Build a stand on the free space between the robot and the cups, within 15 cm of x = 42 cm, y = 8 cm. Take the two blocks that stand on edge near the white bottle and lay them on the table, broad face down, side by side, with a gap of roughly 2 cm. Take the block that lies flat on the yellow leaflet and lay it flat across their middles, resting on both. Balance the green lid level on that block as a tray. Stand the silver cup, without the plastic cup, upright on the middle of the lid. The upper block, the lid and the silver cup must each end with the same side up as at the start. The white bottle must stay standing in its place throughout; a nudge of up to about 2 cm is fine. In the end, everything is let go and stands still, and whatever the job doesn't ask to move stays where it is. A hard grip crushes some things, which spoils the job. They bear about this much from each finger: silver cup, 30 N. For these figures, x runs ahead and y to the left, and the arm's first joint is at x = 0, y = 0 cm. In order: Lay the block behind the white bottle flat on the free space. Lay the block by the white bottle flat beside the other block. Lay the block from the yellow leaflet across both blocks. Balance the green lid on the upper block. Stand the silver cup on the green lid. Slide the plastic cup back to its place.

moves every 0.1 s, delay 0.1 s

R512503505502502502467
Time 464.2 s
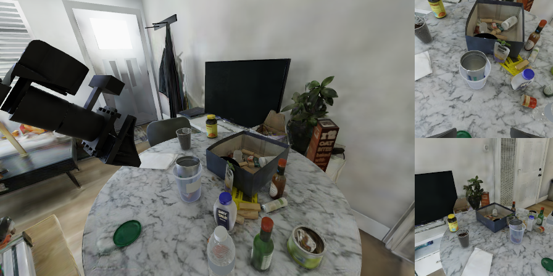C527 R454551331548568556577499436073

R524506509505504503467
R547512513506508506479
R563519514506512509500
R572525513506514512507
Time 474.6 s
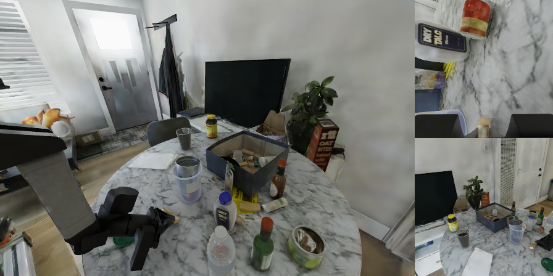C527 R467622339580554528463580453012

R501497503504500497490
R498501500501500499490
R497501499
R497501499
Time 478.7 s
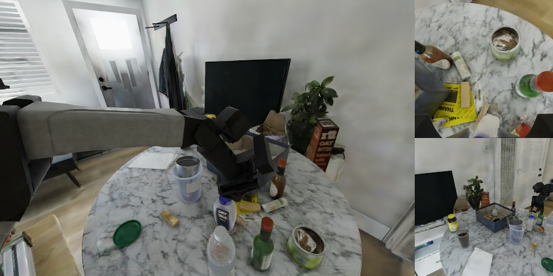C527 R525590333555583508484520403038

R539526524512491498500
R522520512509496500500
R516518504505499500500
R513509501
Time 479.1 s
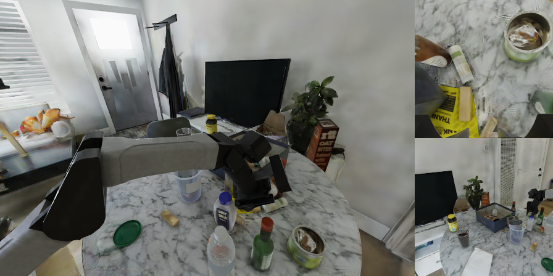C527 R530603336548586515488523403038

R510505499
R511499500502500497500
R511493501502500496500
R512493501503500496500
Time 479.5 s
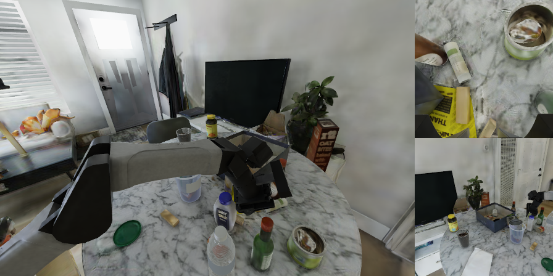C527 R530606335547587514488522403038

R512493501503501496500
R511494501502501496500
R509496501502501497500
R505499501
R501501501
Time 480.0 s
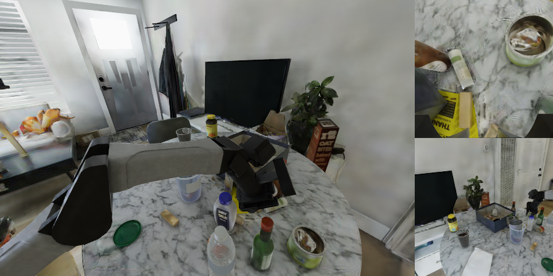C527 R533604335550585516488525404038

R499502501
R499502500
R498502500
R499501500
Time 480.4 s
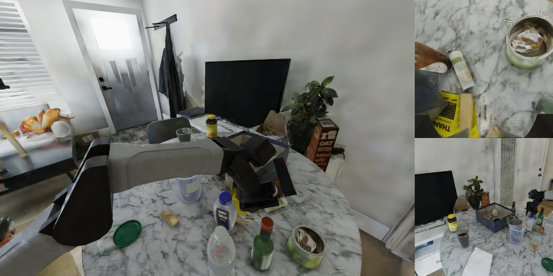C527 R533605336550585516488525404038

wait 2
R492506498502501507500
R484512497505503513500
R479514499509503517500
R476514500511503520500
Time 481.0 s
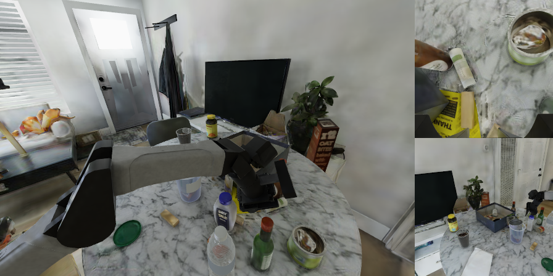C527 R531607336544588519485528405038

R479514500510503519500
R483514500509502517500
R484514500507502514500
R486514501506502512500
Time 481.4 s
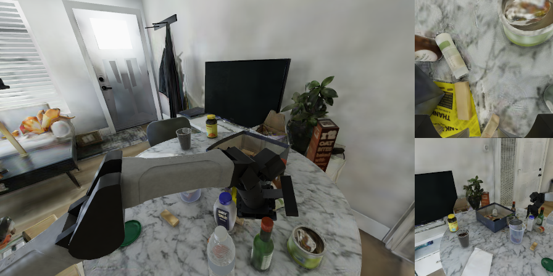C527 R528612335532591527478534409038

R488512501504502510500
R491511501503501508500
R493515506502500505500
R495518511501500502500
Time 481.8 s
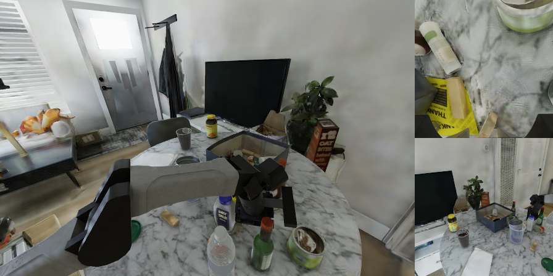C527 R526616336525592530475536410038

R500516510501500499500
R505514508501501497500
R501515504499500499500
R496516501498499502500
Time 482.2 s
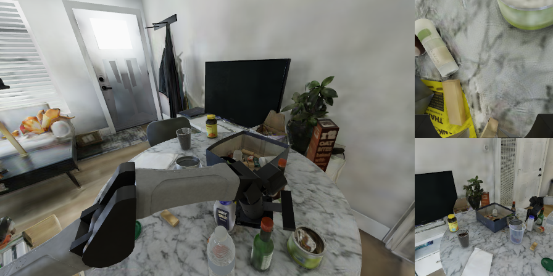C527 R527620337527591531476537410038

R494514500498499502500
R495508500
R496501501
R498499501
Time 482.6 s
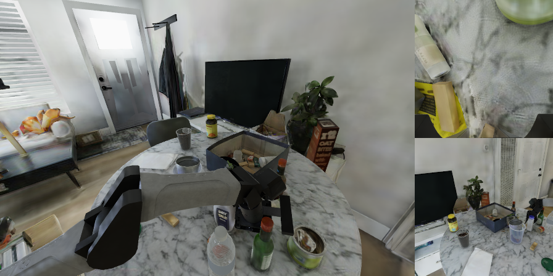C527 R526624337525592530475536410038

R498499501
R497499501
R497498501
R498497501
R498497501
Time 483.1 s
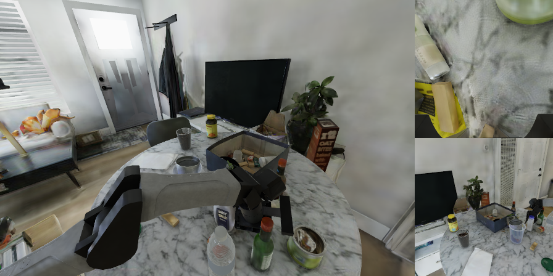C527 R526624337525592530475536410038

R498497501
R498497501
R498497501
R498497501
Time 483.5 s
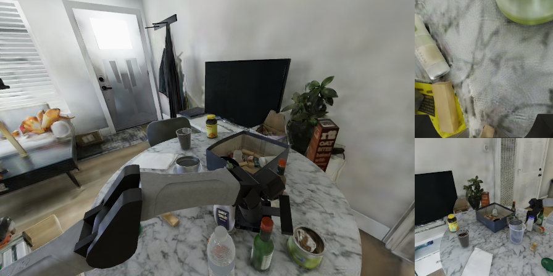C527 R526624337526592529475535410038

R498497501
R498497501
R498497501
R498498501
R499498500
R499498500
R500497500
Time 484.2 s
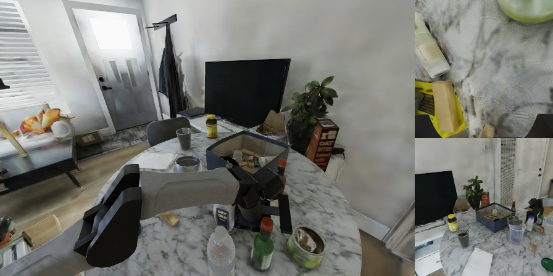C527 R525624337525592529476535409038

R500498500
R501498500
R502497500
R502498500
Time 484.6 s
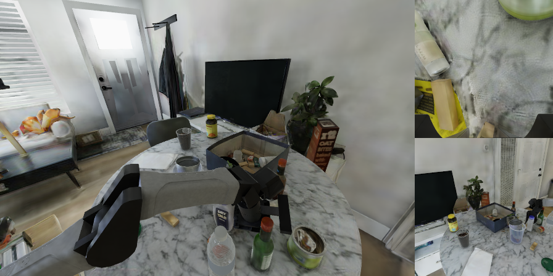C527 R525624337524593529476535409038

R502498500
R505496507503500499485
R507494513506500497485
R508495517508500496490
R506503517508500497500
R505506508505500498477
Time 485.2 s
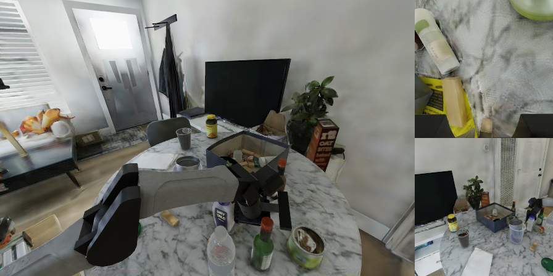C527 R525623340525591533477539411017

R507503502502500498483
R507503499501500498488
R507504498500501498489
R506504498500501498489
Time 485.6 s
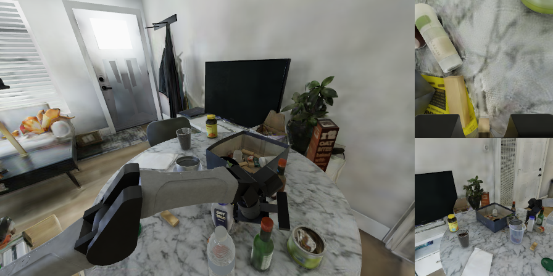C527 R525623341525590535477541412012

R507504498
R506504498
R506504498
R506504499
R505504499
R504504499
R502505499
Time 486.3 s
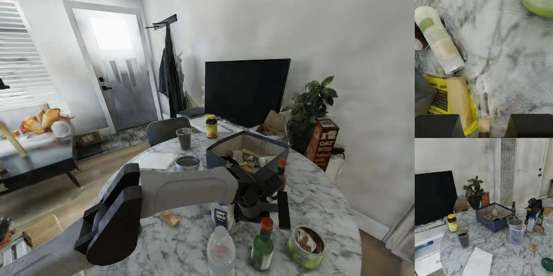C527 R526623342526590536478542412012

R502505499
R502505499
R502504499
R501504499
R501504500
R501504500
R501504500
R501504500
R501504500
R499504499
R499504499
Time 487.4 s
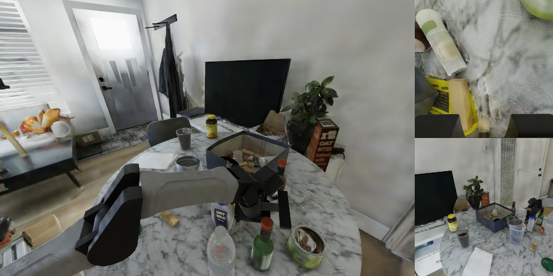C527 R526623342527589536478542412012

R498504499
R501495501500500499490
R504485502501500498490
R504483502501500497490
R504482502501500497490
R502478502502499498490
R503473503502499497490
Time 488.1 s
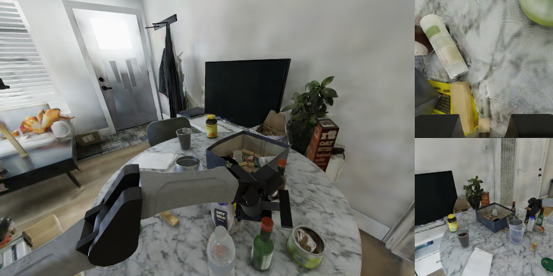C527 R528622342528589536478542412012

R504467504503499496490
R504463504503499495490
R502457506504499495490
R501450508504498495490
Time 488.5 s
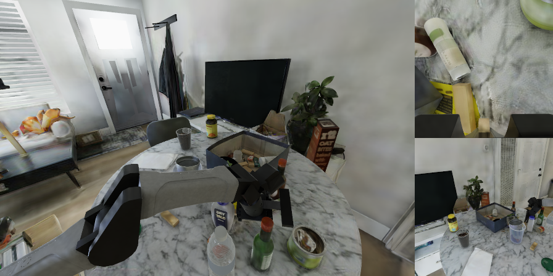C527 R529621342530588536479543412012

R502442509505499494490
R503434510506499493490
R504419513507500491490
R504408516509501489490
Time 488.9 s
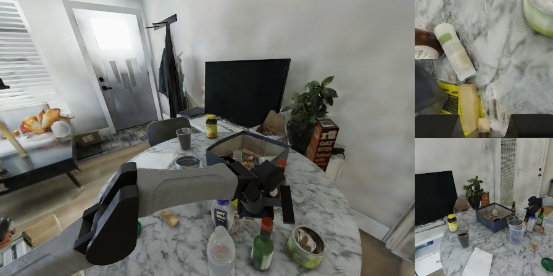C527 R530616343533587537480545413012

R495399519512503489490
R486395521514505490490
R470403514515507492490
R463412510517508492490
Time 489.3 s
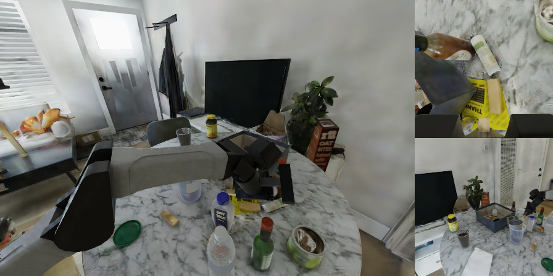C527 R528595347541581542481553418012

R450431498516509493490
R446442492515509493490
R441457486515510493490
R440466484516511492490
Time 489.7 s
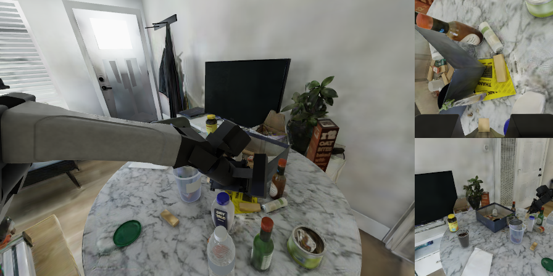C527 R508586342546577545474560425012

R440479484516512492490
R444489485517513492490
R450500490518514491490
R454508493519515491490
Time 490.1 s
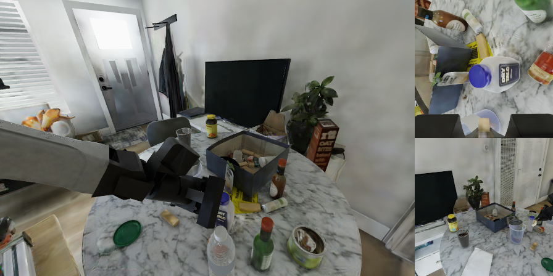C527 R486591335553571546466567434012

R460513498520515491490
R466512502520514490490
R475510505519512490490
R481508507517509490490
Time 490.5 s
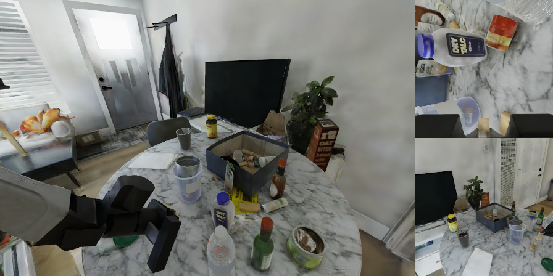C527 R468606331559566546460574445012

R490513507513506493490
R493519506509503495490
R497516505507501496490
R498512505505500497490
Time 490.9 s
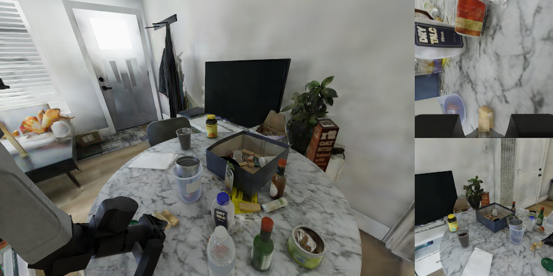C527 R463619331562564546459576450012

R499503505505499497490
R499499505505499498490
R497499503503499499490
R494502501501499502490
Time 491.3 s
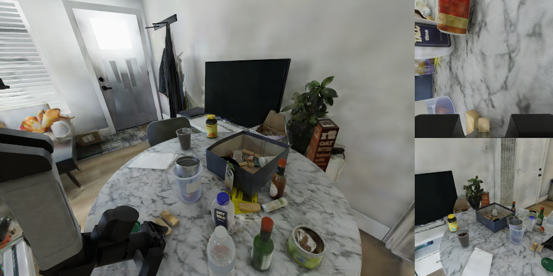C527 R463623331563562546460578451012

R493501500
R493501500500499503490
R493501499499499503490
R493501500499499503490
R493501499499499503490
R493501499499499503490
R493501499
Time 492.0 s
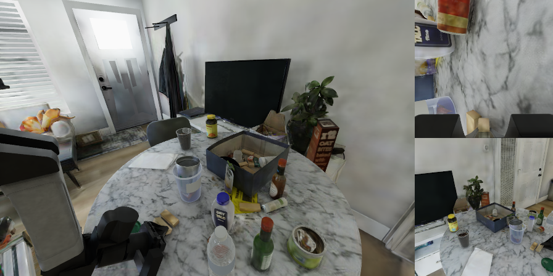C527 R463623331564561547460578452012

R494501499
R495500499
R497500499
hold
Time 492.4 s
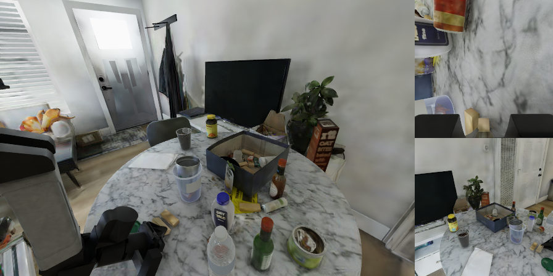C527 R461623331562563546458577451012

hold
hold
hold
R498500498499499501515
R495501495498500502515
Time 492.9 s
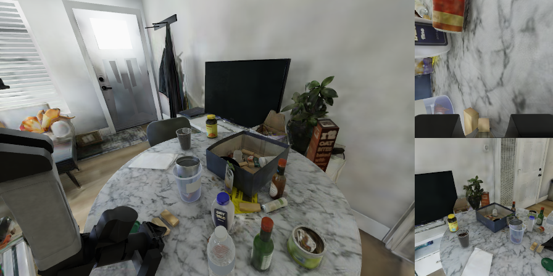C527 R461623330562564546458576451012

R496499494499500501514
R497497493
R496495493501499499500
R494491494502497498500
